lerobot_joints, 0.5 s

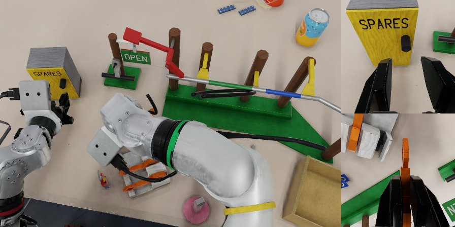R joints -116 -17 98 14 14 21 66, 310 63 106, 30 4 -95, 49 85 19, 9. L joints -19 29 21 -32 -58 69 39, 344 254 106, 87 24 -42, 27 -96 0, 32. Camera 75 -59 662, 45 10 -89, 22 -97 0
{"right_j1.pos": -115.7, "right_j2.pos": -16.7, "right_j3.pos": 98.4, "right_j4.pos": 13.6, "right_j5.pos": 14.3, "right_j6.pos": 21.2, "right_j7.pos": 65.8, "right_grip.pos": 10, "left_j1.pos": -18.7, "left_j2.pos": 29.4, "left_j3.pos": 20.9, "left_j4.pos": -32.4, "left_j5.pos": -57.9, "left_j6.pos": 69.2, "left_j7.pos": 39.1, "left_grip.pos": 38}

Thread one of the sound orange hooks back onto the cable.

{"right_j1.pos": -121.9, "right_j2.pos": -16.2, "right_j3.pos": 107.8, "right_j4.pos": 2.5, "right_j5.pos": 0.9, "right_j6.pos": 26.6, "right_j7.pos": 60.3, "right_grip.pos": 0, "left_j1.pos": -18.7, "left_j2.pos": 29.4, "left_j3.pos": 20.9, "left_j4.pos": -32.4, "left_j5.pos": -57.9, "left_j6.pos": 69.2, "left_j7.pos": 39.1, "left_grip.pos": 39}
